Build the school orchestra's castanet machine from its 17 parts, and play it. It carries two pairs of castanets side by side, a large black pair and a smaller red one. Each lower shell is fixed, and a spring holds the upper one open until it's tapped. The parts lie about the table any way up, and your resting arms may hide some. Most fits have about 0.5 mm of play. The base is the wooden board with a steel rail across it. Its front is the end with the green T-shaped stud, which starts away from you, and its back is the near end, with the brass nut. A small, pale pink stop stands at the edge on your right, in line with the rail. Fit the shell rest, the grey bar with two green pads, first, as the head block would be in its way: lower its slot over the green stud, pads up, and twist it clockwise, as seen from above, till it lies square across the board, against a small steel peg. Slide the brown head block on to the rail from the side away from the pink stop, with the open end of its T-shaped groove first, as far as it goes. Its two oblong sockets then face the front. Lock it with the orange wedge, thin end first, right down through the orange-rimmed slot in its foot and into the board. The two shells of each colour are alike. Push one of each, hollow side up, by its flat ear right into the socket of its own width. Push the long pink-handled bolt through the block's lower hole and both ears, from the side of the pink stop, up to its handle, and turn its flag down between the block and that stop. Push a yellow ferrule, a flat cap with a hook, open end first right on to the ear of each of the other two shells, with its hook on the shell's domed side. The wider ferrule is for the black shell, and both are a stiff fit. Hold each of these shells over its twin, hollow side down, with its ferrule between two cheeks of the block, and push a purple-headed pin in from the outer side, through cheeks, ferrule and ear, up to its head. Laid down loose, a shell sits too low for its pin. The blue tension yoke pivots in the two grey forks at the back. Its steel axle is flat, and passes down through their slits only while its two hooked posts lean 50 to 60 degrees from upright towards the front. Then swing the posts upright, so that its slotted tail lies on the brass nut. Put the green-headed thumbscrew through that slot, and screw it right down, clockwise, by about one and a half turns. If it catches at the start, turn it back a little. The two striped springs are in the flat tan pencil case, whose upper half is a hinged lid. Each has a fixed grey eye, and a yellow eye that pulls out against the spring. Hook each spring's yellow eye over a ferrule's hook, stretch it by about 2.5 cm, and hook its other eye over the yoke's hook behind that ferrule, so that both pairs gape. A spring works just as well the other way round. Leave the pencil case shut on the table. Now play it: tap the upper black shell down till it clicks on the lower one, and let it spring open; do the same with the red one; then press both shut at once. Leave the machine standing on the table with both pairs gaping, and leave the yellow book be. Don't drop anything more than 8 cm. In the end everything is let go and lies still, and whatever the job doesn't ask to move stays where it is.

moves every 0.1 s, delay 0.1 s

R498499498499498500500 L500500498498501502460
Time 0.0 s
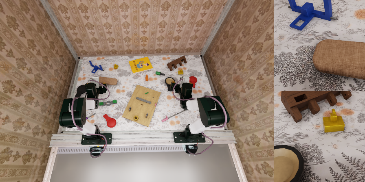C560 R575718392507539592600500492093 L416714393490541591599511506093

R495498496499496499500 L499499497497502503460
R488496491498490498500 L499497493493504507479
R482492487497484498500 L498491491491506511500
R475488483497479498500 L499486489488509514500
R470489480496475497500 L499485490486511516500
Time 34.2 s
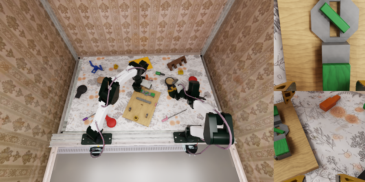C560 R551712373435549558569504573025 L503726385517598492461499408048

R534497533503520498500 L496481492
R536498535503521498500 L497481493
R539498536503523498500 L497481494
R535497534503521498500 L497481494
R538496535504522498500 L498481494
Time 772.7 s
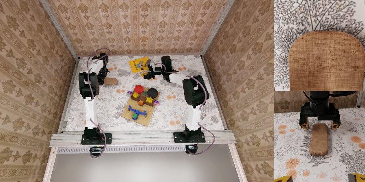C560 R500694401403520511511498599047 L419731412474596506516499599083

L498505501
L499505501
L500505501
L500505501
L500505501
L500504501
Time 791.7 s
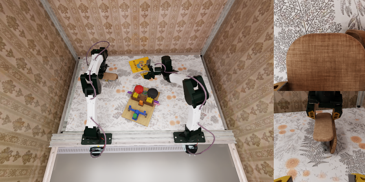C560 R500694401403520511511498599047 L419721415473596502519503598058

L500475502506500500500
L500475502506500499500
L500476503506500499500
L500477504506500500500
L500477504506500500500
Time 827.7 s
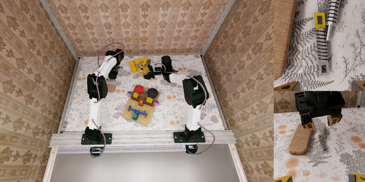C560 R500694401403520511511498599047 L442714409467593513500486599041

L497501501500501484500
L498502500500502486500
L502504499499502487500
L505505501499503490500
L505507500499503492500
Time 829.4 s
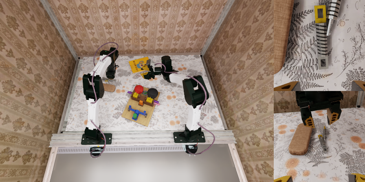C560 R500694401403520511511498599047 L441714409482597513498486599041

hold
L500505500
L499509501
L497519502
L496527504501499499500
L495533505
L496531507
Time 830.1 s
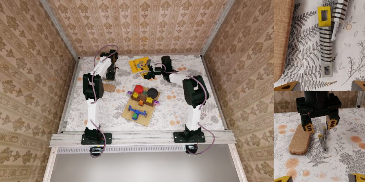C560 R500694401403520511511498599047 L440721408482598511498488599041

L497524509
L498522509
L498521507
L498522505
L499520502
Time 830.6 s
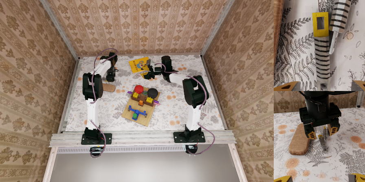C560 R500694401403520511511498599047 L438726411483597515497484599041

L499522500
L499523500497499501500
L498524499497499501500
L498526499496499501500
L497528498496499501500
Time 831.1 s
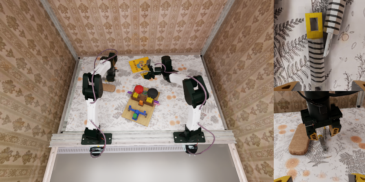C560 R500694401403520511511498599047 L438728412483597517497482598041

L497528497495499501500
L497529497495500501500
L497528496495500501500
L498527496494500501500
L498527495494500501500
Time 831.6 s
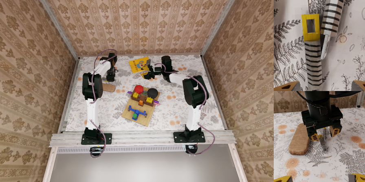C560 R500694401403520511511498599047 L438729413484597518497481598041

L498525496494500501500
L498525496494500501500
L498525496494500501500
L498525496495500501500
L499525496495500501500
L499521496495500501500
L499518496496500501500
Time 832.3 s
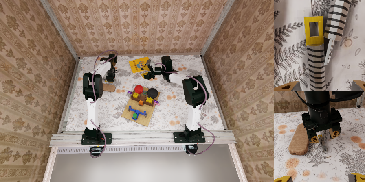C560 R500694401403520511511498599047 L438731412483597517497482598041

L499517496496500501500
L499517496496500501500
L499517496496500501500
L499517496496500501500
L499517496496500501500
L499514497497500501500
L500509498
L500503499
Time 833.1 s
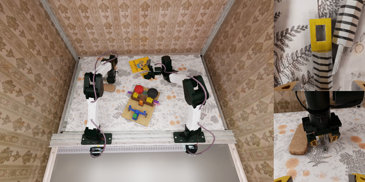C560 R500694401403520511511498599047 L438734411483598514497486599041

hold
hold
hold
L500500499500500500460
L500500499500500500460
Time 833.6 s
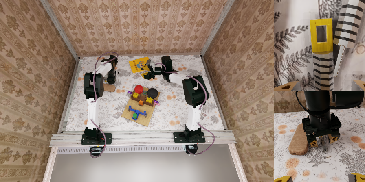C560 R500694401403520511511498599047 L438735411483598514497486599030

L500499500500500500482
L500499500500500500486
L500499500500500500486
L500499500500500500486
hold
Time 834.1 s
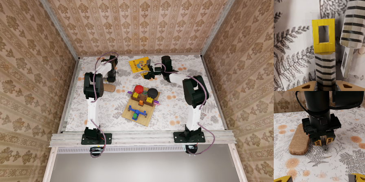C560 R500694401403520511511498599047 L438735411483598514497486599014

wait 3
R501501495498501500500 L500496500
R502501491495502500500 L500493500
R505502480489504500500 L500484500
R507498472486506501500 L500475500
R510491465484508501500 L500465500
R511486463483509502500 L501457501
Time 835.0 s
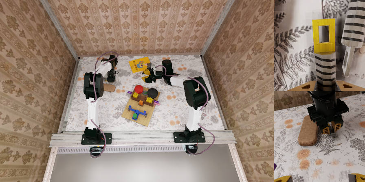C560 R503699394403523511514513598047 L438734411483598513497487599014

R512488463481511502500 L505454496500503500490
R511492462480511502500 L509453490500507500490
R511495461479512502500 L518455481499513501490
R511496462478512502500 L525452476499519500490
R512496462478513503500 L535450473500524500490
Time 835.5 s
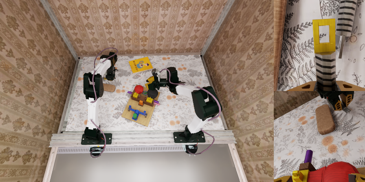C560 R509699378405527516526538589047 L439725410482598511503490599014

R512497462477513503500 L537453468499527500490
R513501460476513503500 L535460465498528500490
R513503460475513503500 L532466464497528501490
R514505459474514503500 L532468464497528501490
R514507459474515503500 L532467465498528501490
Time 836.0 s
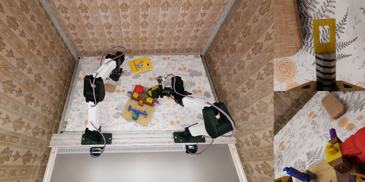C560 R514698361407529522536560571047 L452715401485598513535493593014

R515508459473515503500 L533467465498528500490
R516510459473516503500 L532468465498528500490
R516511460472516503500 L531469464498528500490
R517513459472516503500 L530471464498528500490
R518516459471517503500 L530472463498528500490
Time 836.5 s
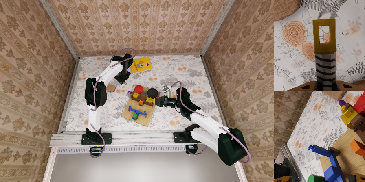C560 R520697344409529529540579547047 L466709391488598514565497576014

R519519459470518503500 L530472464499528500490
R518521462471517502500 L530472463499528500490
R518523467471517501500 L529473463499528500490
R517523478475516499500 L528474464498528500490
R515525486479514498500 L528475464498528500490
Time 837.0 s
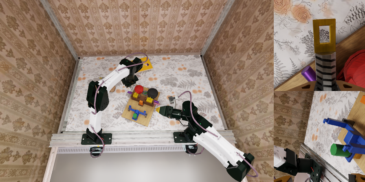C560 R524695326410528532536591522047 L480705380491599513588501548014

R512522496485512497500 L529474465499528500490
R509517501491509497500 L531472467500528499490
R506512504495507497500 L532471468500528498490
R504508504497505498500 L532472470500528497490
R503506503499504499500 L531476469500527498490
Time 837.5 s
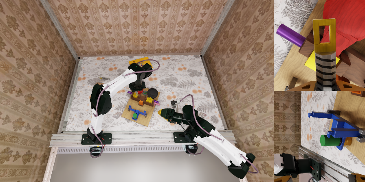C560 R527700323413535536539592505047 L492703369493599512599505514014

R502505502 L531480468499527499490
R502505502 L530485469499527499490
R502504502 L529490471498526500490
R502504502 L519495480498518500490
R502504502 L516500483498514500490
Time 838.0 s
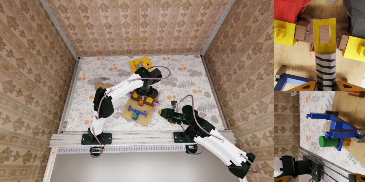C560 R527700323414536536540592504047 L505699358498599513598505481014

R502504502 L513502485498512499490
R502504502 L511501487499509498490
R502504502 L511506487498508498490
R502504502 L510509489498506497490
R502504502 L510509491498505496490
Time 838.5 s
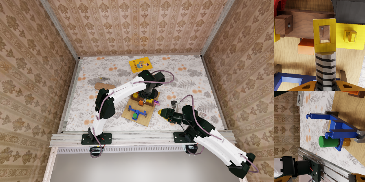C560 R527700323414536536540592504047 L508701354497599511595506470014

R502504502 L511507492499504495490
R502504502 L511503492500504495490
R502503501 L512501492500504495490
L511499492500504494490
L510499493500503494490
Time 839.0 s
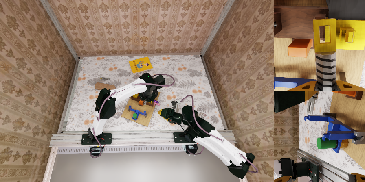C560 R527701324415536538540592503047 L509706353498600508594505466014

L509499493500503495490
L509494494501502495490
L509491495501502495490
L507491495501502495490
L506491495501502495490
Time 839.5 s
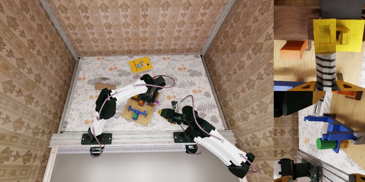C560 R528701324415536538540592503047 L510709352499600508594504465014

L506491495501502495490
L506490495501501495490
L507489496501501495490
L506488496501501495490
L506488495501501495490
L506488495501501495490
L506488495501501495490
L506488495501501495490
L506488495501501495490
L505489496501501496490
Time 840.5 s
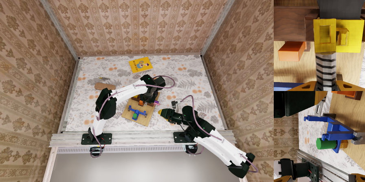C560 R528701324415536538540592503047 L510709352499600508593504464014

L504489498501501496490
L502491499
L501493500
L501494501
L501494501
L501494501
L500494501
L500494501
L500494501
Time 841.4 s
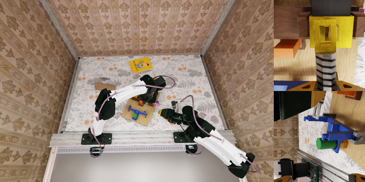C560 R528701324415536538540592503047 L511708351502600508593501463014

L500496501
L500497501
L500497501
L500497501
L500497501
L500497500
L500497500
hold
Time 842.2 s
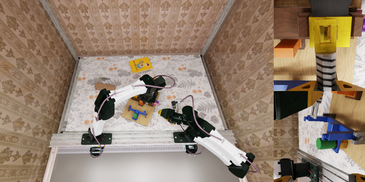C560 R528701324415536538540592503047 L511707351503600508593501463014

hold
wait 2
L500502500499500498490
L501503499498501496490
L501504499497501493490
L503504500496502491490
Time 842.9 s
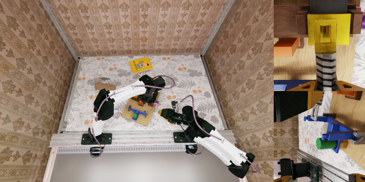C560 R528701324415536538540592503047 L511707350504600507593499462014

L504503501497501492490
L504503504498500494490
L504503505500500496490
L503503504
L501501504
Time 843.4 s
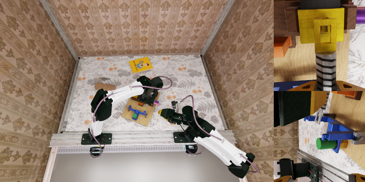C560 R528701324415536538540592503047 L512709349511599504592492461014

L501500504
L500500503
L499500503
L499500503
L499500503
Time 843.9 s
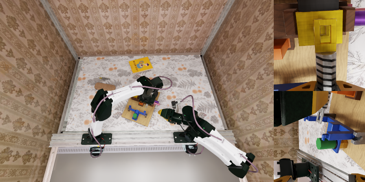C560 R528701324415536538540592503047 L512709349511599504591491460014

L500500503
L500500503
L500500503
L499500503
L499500503
L499500503
L499500503
L499500503
L499500502
hold
hold
hold
L500500502
L501501502
L501500502
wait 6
L501501501
hold
L501502501500499499490
L501503501
L501504501
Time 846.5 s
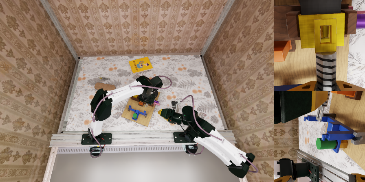C560 R528701324415536538540592503047 L512709350512599504592490461014

L500505500
L499506499
L498506498
L498506498
L498505498
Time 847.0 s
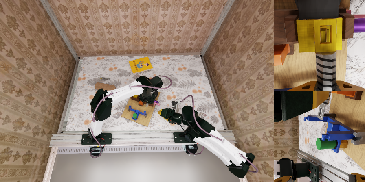C560 R528701324415536538540592503047 L512709350514599505592489461014

L498505498
L498505498
L498504498
L498504498
L498504498
L498504498
L498504498
L498504498
L498503498
L499502499
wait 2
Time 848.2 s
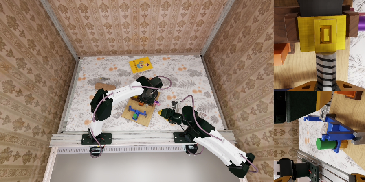C560 R528701324415536538540592503047 L512711350513599504592490461014

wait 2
L500501500
L500502500
L500502500
L500502500
L500503500
L500503500
L501503500
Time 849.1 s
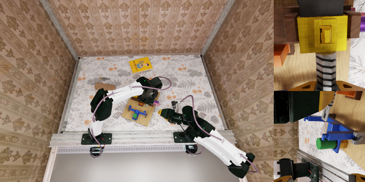C560 R528701324415536538540592503047 L512712350513599504592490461014

hold
L501502500499499500490
hold
hold
hold
hold
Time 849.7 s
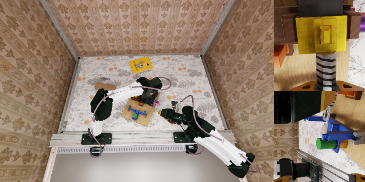C560 R528701324415536538540592503047 L512712350513599504592489461014

hold
hold
hold
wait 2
L500501500500500501507
L499501499
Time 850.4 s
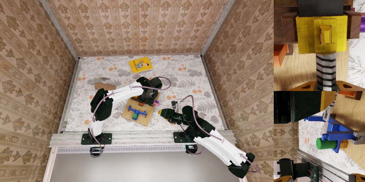C560 R528701324415536538540592503047 L512712350513599504592489462014

L499501497501500500500
L499501496
L498501494
L497500493
L495499492500501501500
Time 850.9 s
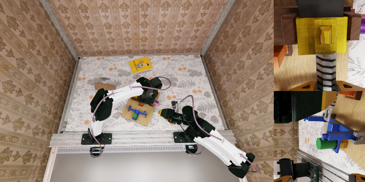C560 R528701324415536538540592503047 L512712350514599504592489463014

L494499491
L494498489498501503500
L494497488497501503500
L493497487496501503500
L493496486496502504500
L493496487496502504500
L493496487496502504500
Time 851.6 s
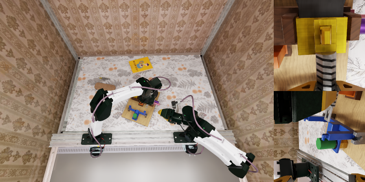C560 R528701324415536538540592503047 L512712350514599504592488463014

L493497487496502503500
L494497488497502503500
L494497488497502503500
L494497488497502503500
L494497488497502503500
L494497488497502503500
L494497488497502503500
L495497490497501503500
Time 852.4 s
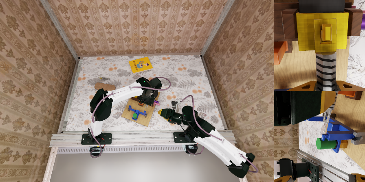C560 R528701324415536538540592503047 L512712349513599503592489463014

L496498493
L498499496
L499499498
hold
hold
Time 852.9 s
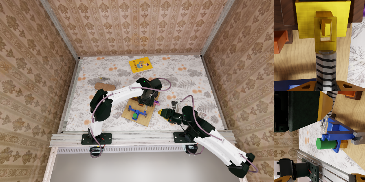C560 R528701324415536538540592503047 L511712347511599501592490462014

hold
L499498498
L499498497498500501500
L498497496496500502500
L498496494495500502500
L499497495495500503500
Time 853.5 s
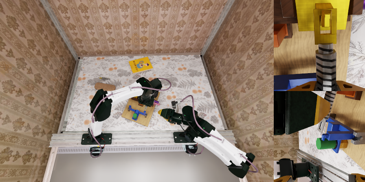C560 R528701324415536538540592503047 L510711345510599498592490463014

L499499495495499503500
L500500497497499502500
L500501498
L500501498
L500501497
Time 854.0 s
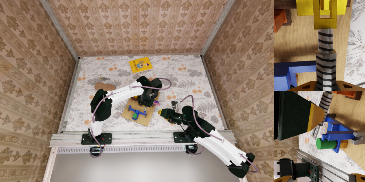C560 R528701324415536538540592503047 L509709343508599493592490463014

L499501497
L499501496
L499501496
L499501496
L499501497
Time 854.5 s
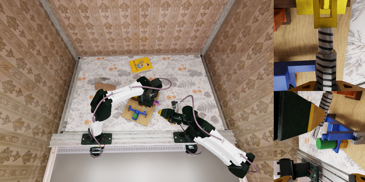C560 R528701324415536538540592503047 L509709343508599493593490464014

L499501497
L498501497
L498501497
L498501497
L498501497
L498501498
L498501498
L498501498
L498501498
L498501498
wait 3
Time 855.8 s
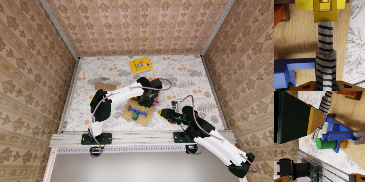C560 R528701324415536538540592503047 L509709342508599493593490464014

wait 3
L499502500502500500500
L499503499503500499500
L499502499504500499500
L500502499504500499500
L501502501504499499500
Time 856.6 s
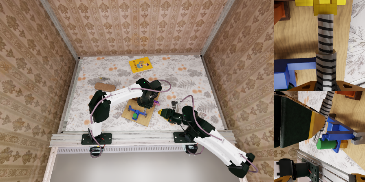C560 R528701324415536538540592503047 L508710341509600496592490463014

L501502501503499499500
hold
hold
hold
hold
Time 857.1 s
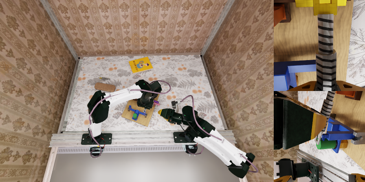C560 R528701324415536538540592503047 L508710341509600498592491462014

hold
hold
L501500500501499499500
L500501500503499499500
L500502500503500498500
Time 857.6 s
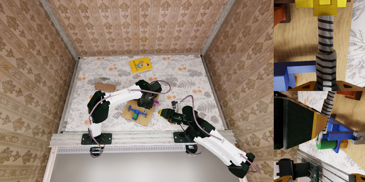C560 R528701324415536538540592503047 L508711341510600499592491463014

L500502501504500498500
L501502502504500498500
L501502502504500499500
L501502502504499499500
L501502501504500499500
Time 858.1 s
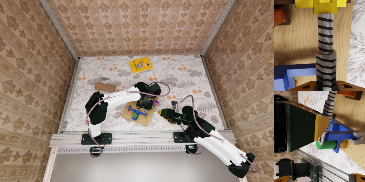C560 R528701324415536538540592503047 L508711340512599504592490463014

L500502501503500499500
hold
hold
hold
hold
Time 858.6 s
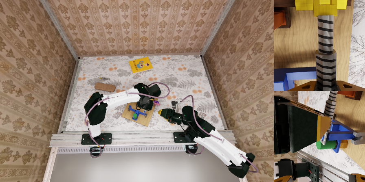C560 R528701324415536538540592503047 L508712340513599506592491462014

hold
L500500500501500499500
L500501500503500499500
L500502500504500499500
L500502500504500499500
L500502500503499499500
L500501500503499499500
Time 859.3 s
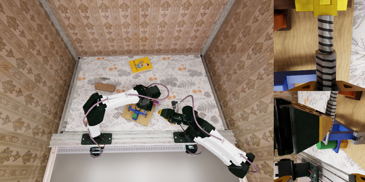C560 R528701324415536538540592503047 L508713340514598510592491462014

L500501500
hold
hold
hold
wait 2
L500501499500500500526
